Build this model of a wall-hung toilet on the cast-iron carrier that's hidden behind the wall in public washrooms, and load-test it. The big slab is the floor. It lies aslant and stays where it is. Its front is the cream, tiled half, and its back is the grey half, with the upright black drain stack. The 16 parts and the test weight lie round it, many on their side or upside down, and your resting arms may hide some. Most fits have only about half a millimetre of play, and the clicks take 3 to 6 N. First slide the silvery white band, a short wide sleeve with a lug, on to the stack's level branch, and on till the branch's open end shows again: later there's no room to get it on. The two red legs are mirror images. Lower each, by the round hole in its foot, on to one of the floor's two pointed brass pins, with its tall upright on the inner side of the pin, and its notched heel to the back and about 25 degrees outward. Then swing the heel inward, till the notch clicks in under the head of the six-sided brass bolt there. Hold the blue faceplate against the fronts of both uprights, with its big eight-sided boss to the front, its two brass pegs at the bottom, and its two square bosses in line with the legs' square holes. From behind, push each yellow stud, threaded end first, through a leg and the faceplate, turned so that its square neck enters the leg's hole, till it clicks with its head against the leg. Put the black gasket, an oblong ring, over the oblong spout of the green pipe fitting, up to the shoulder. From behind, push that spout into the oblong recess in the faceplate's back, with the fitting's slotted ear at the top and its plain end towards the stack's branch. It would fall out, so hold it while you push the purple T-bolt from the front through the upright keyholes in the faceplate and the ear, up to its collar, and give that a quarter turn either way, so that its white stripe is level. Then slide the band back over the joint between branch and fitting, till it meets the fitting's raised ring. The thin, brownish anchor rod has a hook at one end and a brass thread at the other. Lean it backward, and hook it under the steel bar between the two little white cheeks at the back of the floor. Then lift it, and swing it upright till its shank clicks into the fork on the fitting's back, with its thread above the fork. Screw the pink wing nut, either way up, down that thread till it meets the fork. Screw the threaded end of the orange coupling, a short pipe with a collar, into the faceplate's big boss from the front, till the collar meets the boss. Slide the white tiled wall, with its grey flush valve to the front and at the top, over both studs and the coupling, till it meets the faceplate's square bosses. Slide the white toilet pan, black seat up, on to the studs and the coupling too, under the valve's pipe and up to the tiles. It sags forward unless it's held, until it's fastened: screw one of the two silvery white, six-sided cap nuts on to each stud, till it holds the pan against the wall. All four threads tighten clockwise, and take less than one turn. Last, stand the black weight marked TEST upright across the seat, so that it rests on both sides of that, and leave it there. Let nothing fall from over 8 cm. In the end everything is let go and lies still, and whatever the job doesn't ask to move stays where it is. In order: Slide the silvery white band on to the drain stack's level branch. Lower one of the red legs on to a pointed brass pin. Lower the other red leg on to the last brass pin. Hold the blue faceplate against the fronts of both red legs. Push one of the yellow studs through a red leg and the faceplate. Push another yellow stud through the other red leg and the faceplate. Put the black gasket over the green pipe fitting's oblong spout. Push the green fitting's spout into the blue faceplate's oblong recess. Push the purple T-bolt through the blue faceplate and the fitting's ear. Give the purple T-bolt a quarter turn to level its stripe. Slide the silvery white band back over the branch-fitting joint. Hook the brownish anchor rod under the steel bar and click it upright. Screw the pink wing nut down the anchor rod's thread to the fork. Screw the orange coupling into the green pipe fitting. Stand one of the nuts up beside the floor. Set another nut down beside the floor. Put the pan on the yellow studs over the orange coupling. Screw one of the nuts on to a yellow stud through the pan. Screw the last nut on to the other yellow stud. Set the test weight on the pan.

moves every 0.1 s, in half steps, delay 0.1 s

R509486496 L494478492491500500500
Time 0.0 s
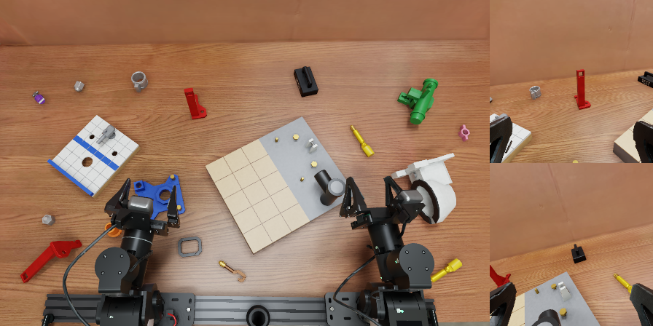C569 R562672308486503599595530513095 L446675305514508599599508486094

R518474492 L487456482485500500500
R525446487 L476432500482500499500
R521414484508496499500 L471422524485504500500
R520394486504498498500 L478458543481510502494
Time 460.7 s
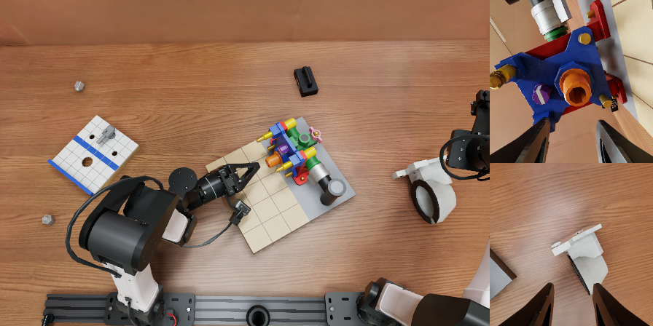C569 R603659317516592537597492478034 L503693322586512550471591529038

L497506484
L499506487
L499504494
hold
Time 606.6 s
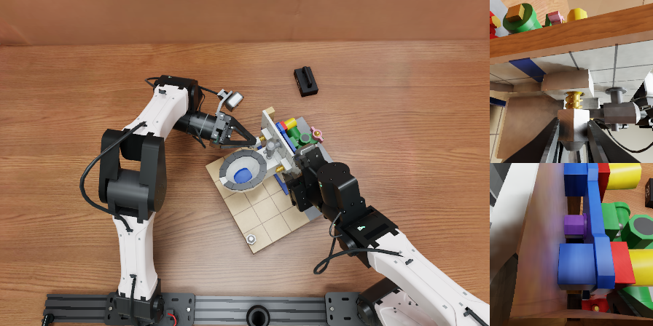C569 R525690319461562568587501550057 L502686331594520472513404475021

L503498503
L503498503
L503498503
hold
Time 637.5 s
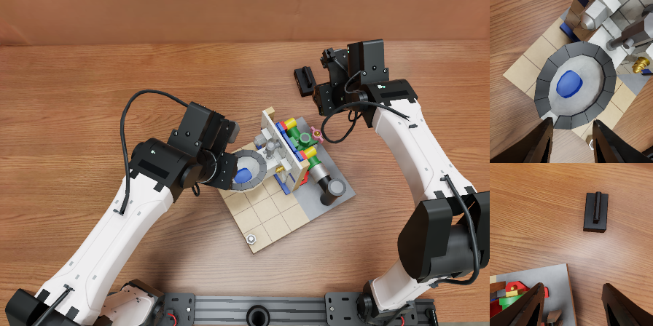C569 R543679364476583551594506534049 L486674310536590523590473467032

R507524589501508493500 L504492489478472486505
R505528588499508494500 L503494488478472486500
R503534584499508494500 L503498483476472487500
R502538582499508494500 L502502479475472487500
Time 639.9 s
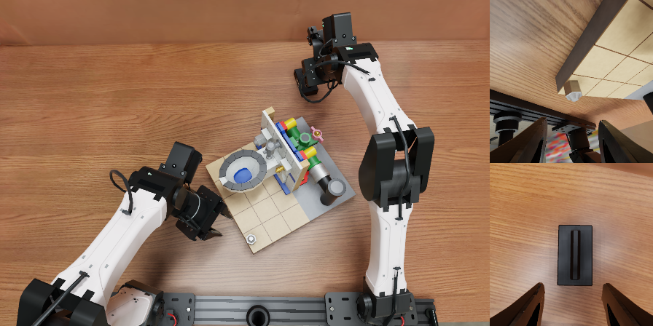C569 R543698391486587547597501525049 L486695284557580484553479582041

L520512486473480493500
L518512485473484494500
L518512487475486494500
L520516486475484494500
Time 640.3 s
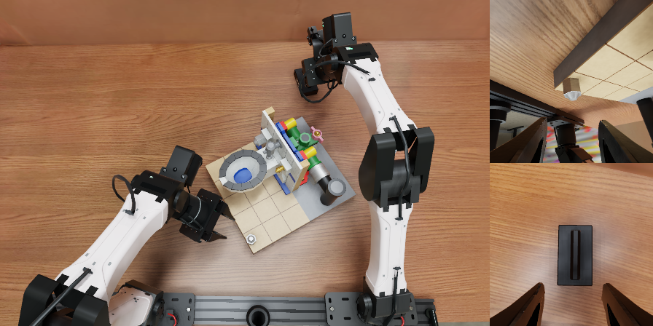C569 R543698391486587547597501525049 L488696283561577483543486589041

L520516486474484492500
L519516485473484494500
L516510486478490495500
L514506487483494497500
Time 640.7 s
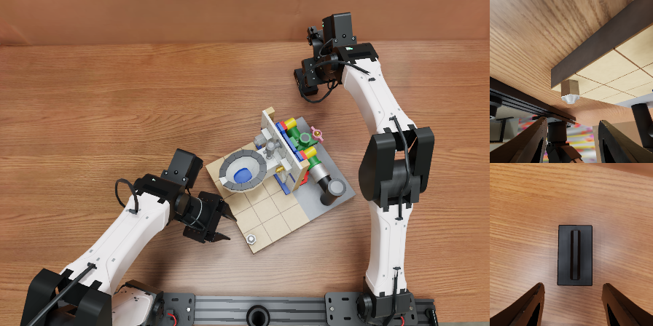C569 R543698391486587547597501525049 L489698283564575483536490593041

L512504488488498497500
L510504489488500497500
L510504489489500496500
L511504491489500496500
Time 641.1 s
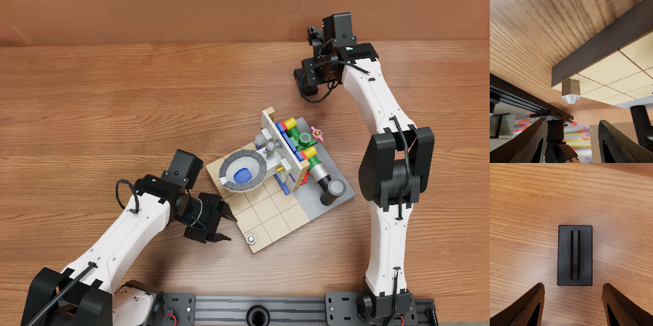C569 R543698391486587547597501525049 L489698282565574482533493594041

L509502491492500497500
L506502495
L503500497
hold
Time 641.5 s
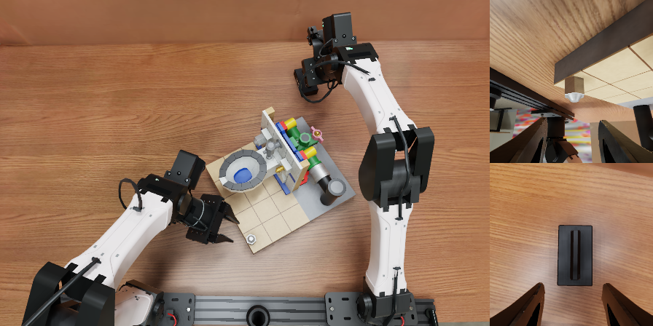C569 R543698391486587547597501525049 L491698281566572479533496594041

hold
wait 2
L513516499499502498509
L523528496496504495509
L528536489492502497500
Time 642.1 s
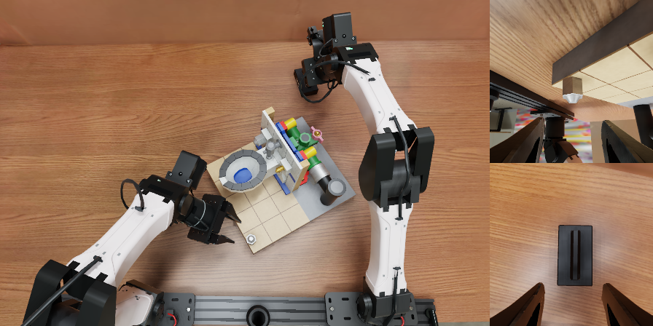C569 R543698391486587547597501526049 L492700281567571479534495594048

L527532488492500497500
L522524490493498499500
L517520490494498501500
L514518492
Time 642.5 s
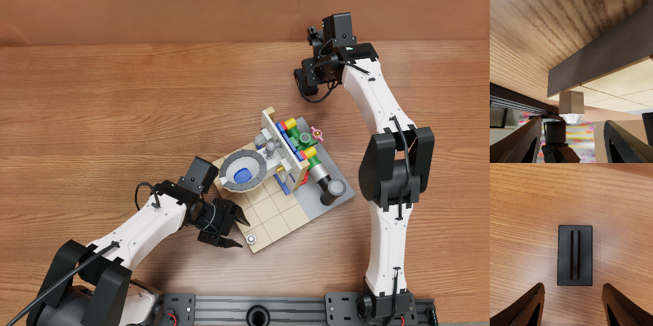C569 R543698391486587547597501526049 L497705280568570477536496593049

L512514492
L509514496
L505510498
L505510498
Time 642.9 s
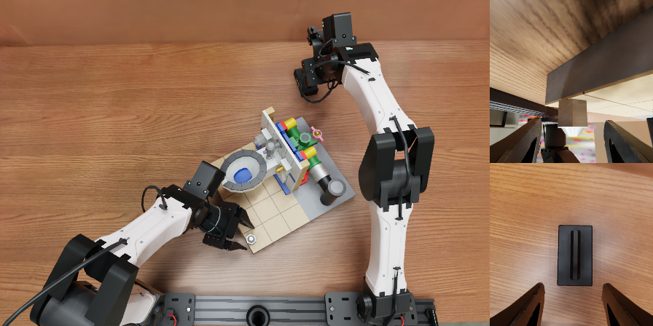C569 R543698391486587547597501526049 L499708279568569476536497593049

L507510497
L507512497
L504510498499498503495
L500506500499498503495
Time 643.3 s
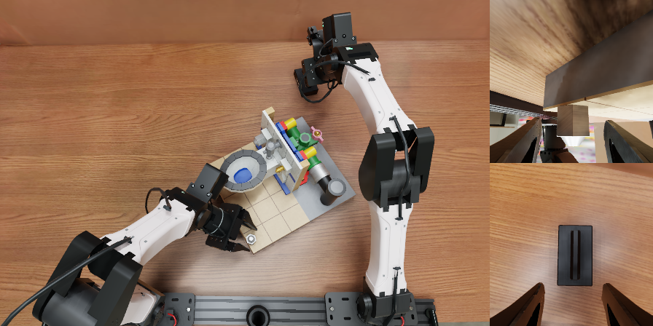C569 R543698391486587547597501526049 L500709278568569476536497593049

L499504503
L499502503
L499502503
L499502503
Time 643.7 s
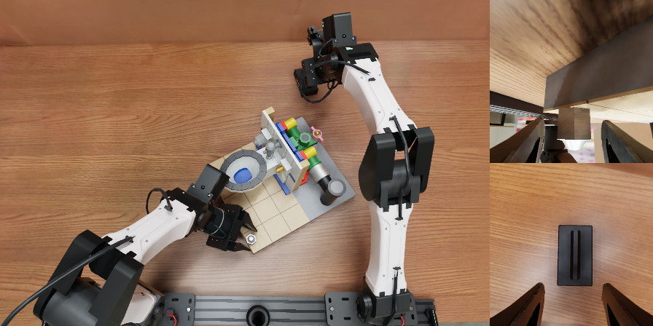C569 R543698391486587547597501526049 L501709278568569476535498594045

L497502503501500502488
L497502503501500502488
L497502503501500502494
hold
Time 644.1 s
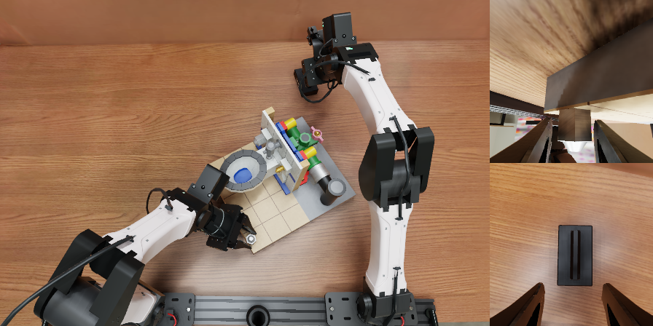C569 R543698391486587547597501526049 L501710278568569475535499594034

hold
hold
L500498504503500501486
L502498504502500499486
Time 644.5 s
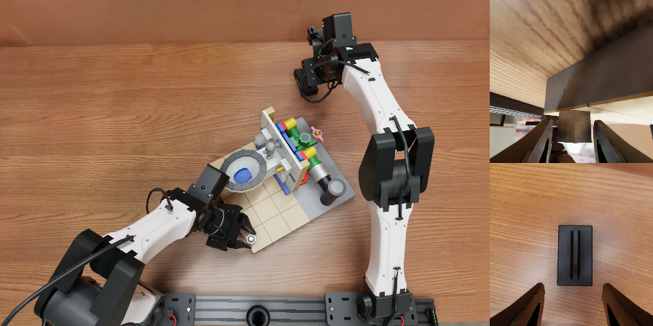C569 R543698391486587547597501526049 L500710278568569476535499594030

L502498504502500499494
L502498504
hold
hold
L501498502502500499478
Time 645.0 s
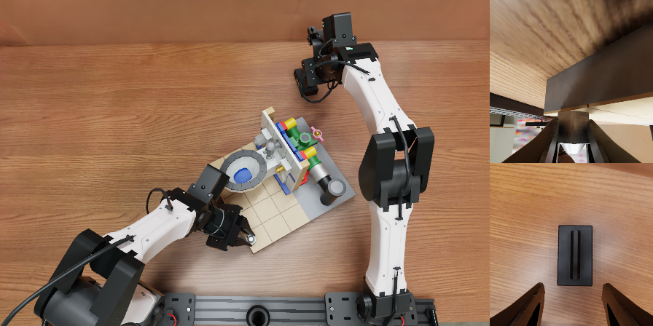C569 R543698391486587547597501526049 L500710278568570476535499594022

L501498502502500499478
L501498502500500500479
hold
hold
L502498504
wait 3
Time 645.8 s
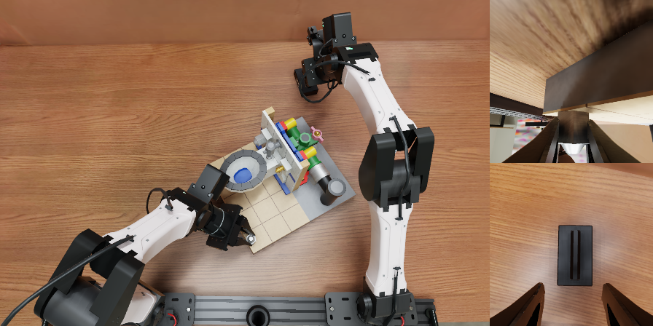C569 R543698391486587547597501526049 L500710278568570476535498594022

hold
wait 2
L501474497
L500450496
L501414493
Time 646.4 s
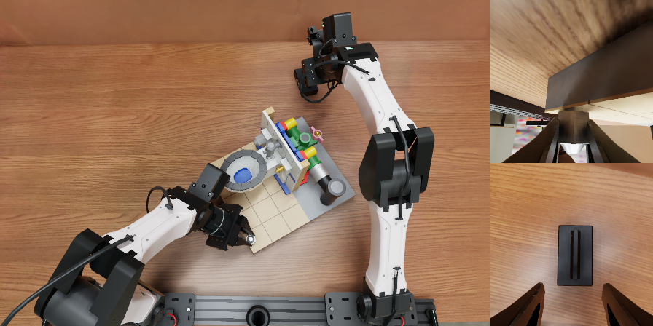C569 R543698391486587547597501526049 L500709278567570475535500594022

L504390489508500494490
L505382482513502494490
L505382478515504493490
L505406482525512491490
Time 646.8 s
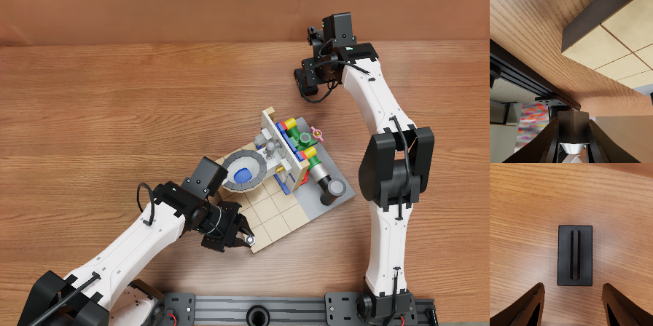C569 R543698391486587547597501526049 L500692275567570475537499593022

L504430489533520490490
L503452492538526492490
L501458493542530492490
L500458496547532492490
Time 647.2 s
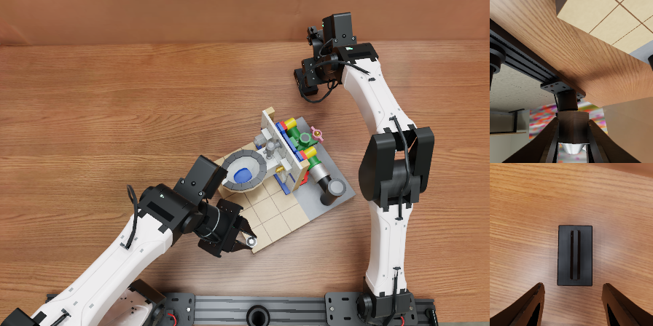C569 R543698391486587547597501526049 L500681273568570479545484588022

L499458498547534492490
L500460500547534492490
L501462502549534491490
L502464504549534491490
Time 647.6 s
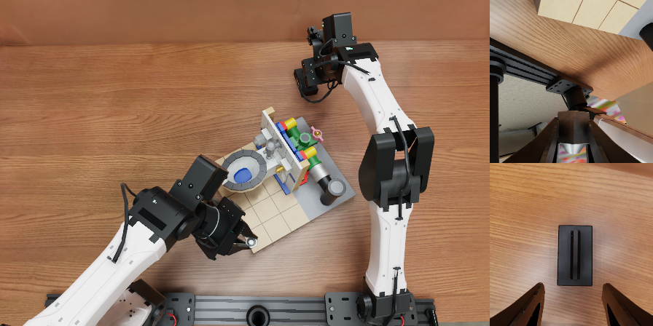C569 R543698391486587547597501526049 L500675273567572483557465575022

L502464504550536493490
L503466507548536494490
L501468508549536496490
L502470510549536496490
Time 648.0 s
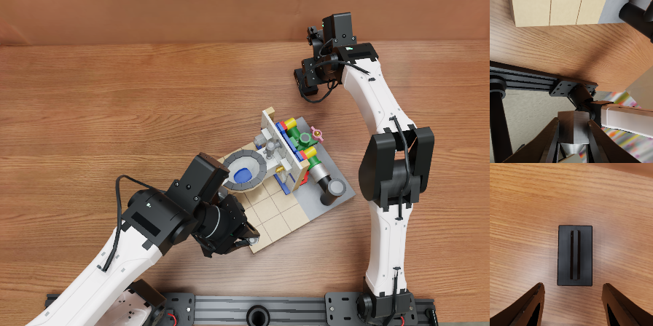C569 R543698391486587547597501526049 L500671274567573487566449555022

L503472512549536496490
L503474516549536496490
L503476516549536497490
L503480521550534499490
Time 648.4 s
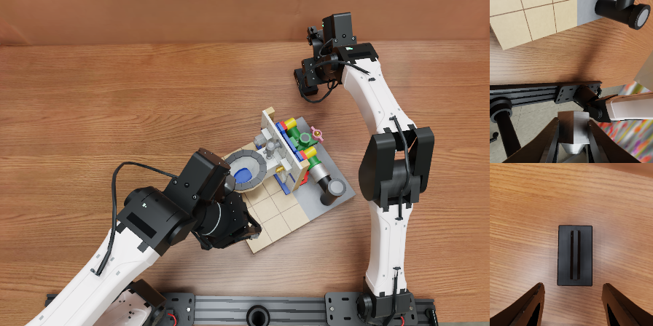C569 R543698391486587547597501526049 L500667277567574492572438530022

L503482527550534499490
L505486531550534499490
L507488534550536499490
L507492534549536502490
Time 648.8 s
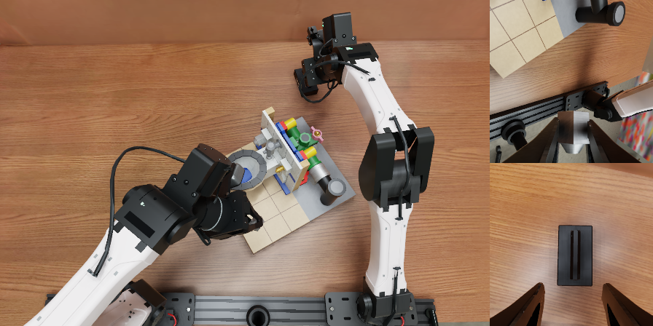C569 R543698391486587547597501526049 L501666281566575498575434503022

L508492536549536502490
L507494539551534501490
L506496541551534501490
L505500544550532504490
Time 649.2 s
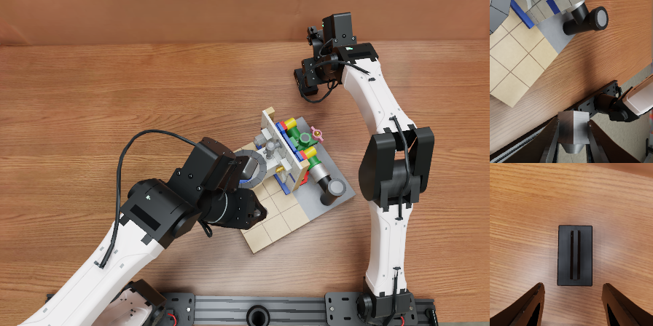C569 R543698391486587547597501526049 L502665286566575503573436474022

L505506546549532506490
L505510546549532506490
L504512547549532506490
L502516548549532506490
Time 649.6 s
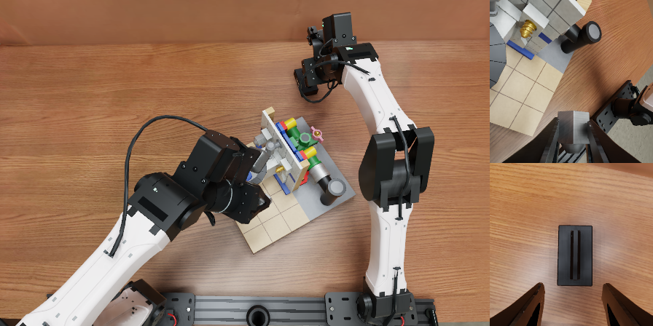C569 R543698391486587547597501526049 L504666293566574509567446449022

L501526546548532509490
L499536542545532512490
L498548538542530514490
L497556537542530516490
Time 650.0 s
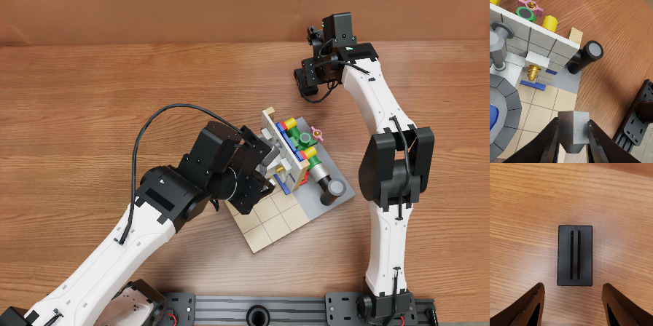C569 R543698391486587547597501526049 L507667302568572517558463427022

L497558537542530516490
L494560531530522513490
L494558527518514511490
L494552520508508507490
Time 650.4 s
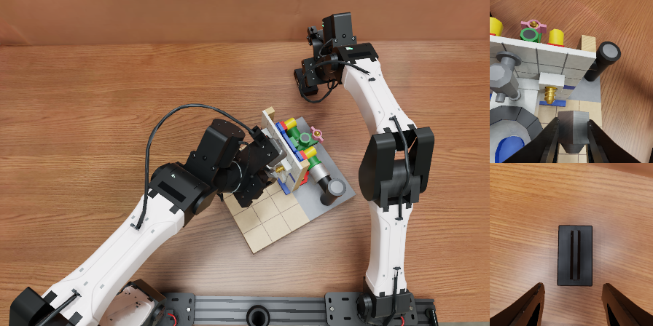C569 R543698391486587547597501526049 L509673309567570522548481414022

L492542512503504507490
L491538509
L492534506
L493536508
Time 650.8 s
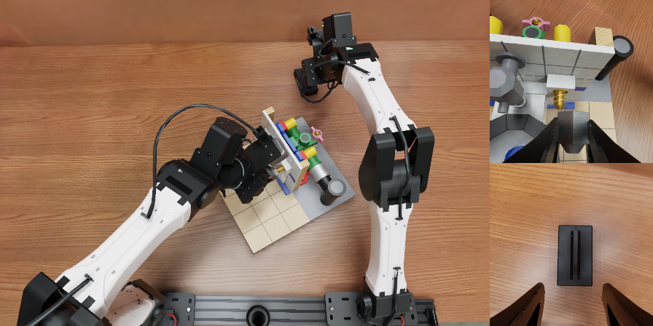C569 R543698391486587547597501526049 L509677311567571523545485412022

L492538506
L492536506
L491536504
L490530502
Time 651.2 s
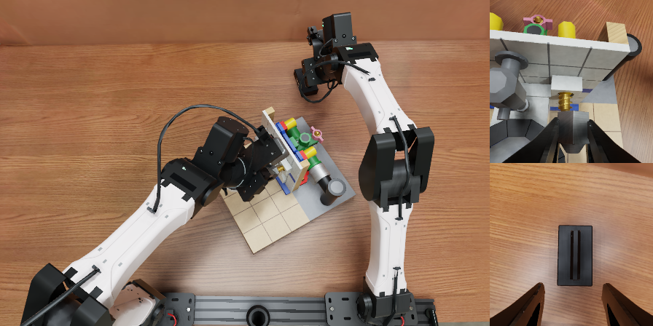C569 R543698391486587547597501526049 L510679313566571523545486412022

L488526499
L488522499
L490520498
L489520496
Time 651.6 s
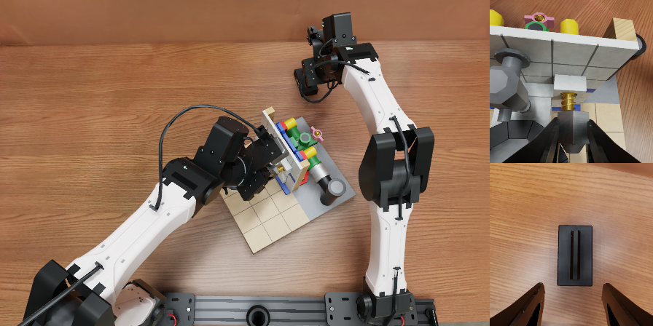C569 R543698391486587547597501526049 L510681314566572523546486412022

L492516497
L495508498
hold
hold
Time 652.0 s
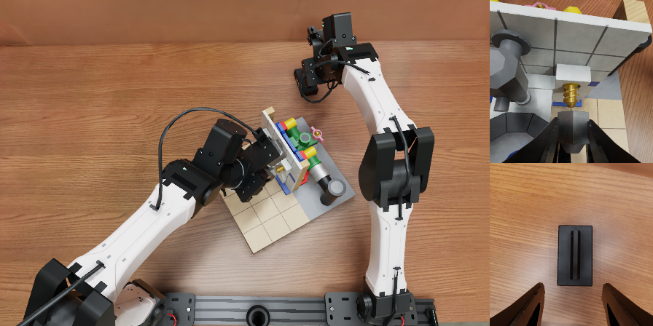C569 R543698391486587547597501526049 L509683313565572522546485413022

hold
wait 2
L501502502499500498490
L502504504498500496490
L501508502498500495490
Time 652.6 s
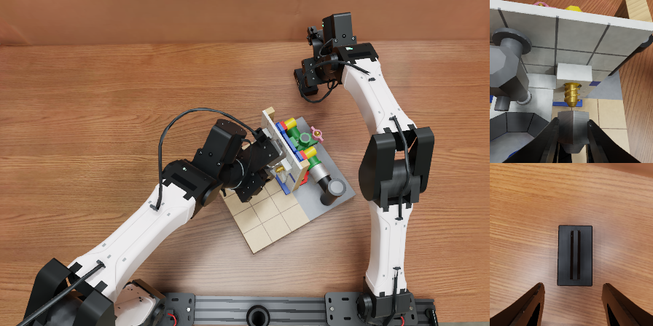C569 R543698391486587547597501526049 L508683314565572523546486413022

L504512498495500494490
L506512495490500493490
L509510496486502493490
L512506497484502490490
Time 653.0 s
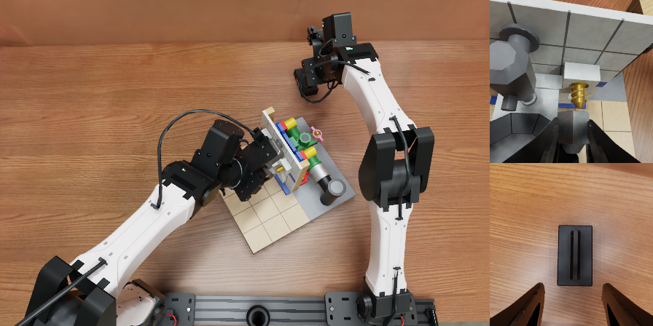C569 R543698391486587547597501526049 L508684314566571523547485413022

L513502499482502490490
L510502498486500493490
L510502498487500495490
L507502497490500498490
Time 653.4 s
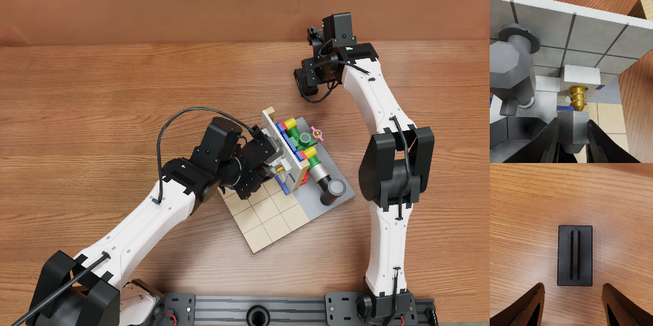C569 R543698391486587547597501526049 L509685315569569520545480413022

L507502497490500498490
L507504497491500500490
L509502496491500500490
L507502497493500499490
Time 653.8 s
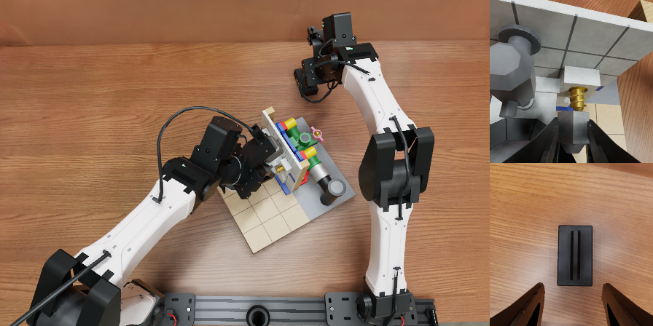C569 R543698391486587547597501526049 L509685315570569519545478414022

L505504496
L503504497
L501504497
L501504497
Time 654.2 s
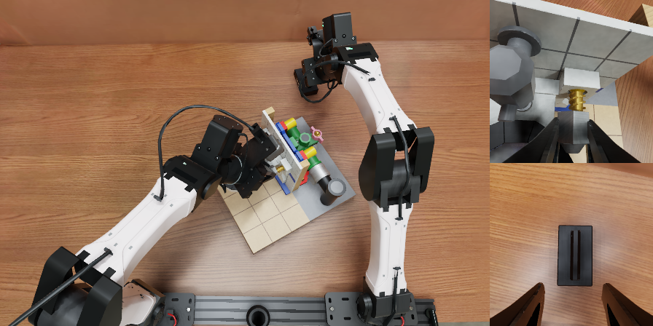C569 R543698391486587547597501526049 L510685315570569518546476414021

hold
hold
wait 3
L496502502
L496502502
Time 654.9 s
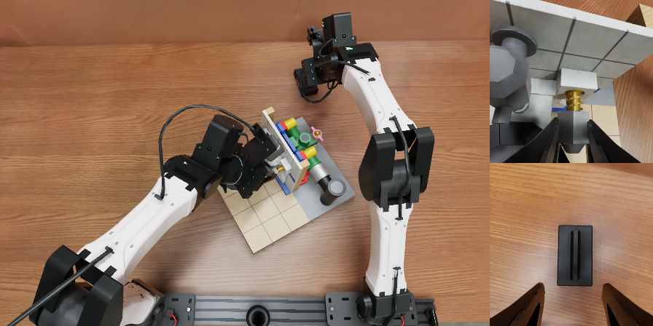C569 R543698391486587547597501526049 L510685314571569517545475414021

L500502500
L502504499
L502504499
L503504501
L504504500
L505504502
L505502502
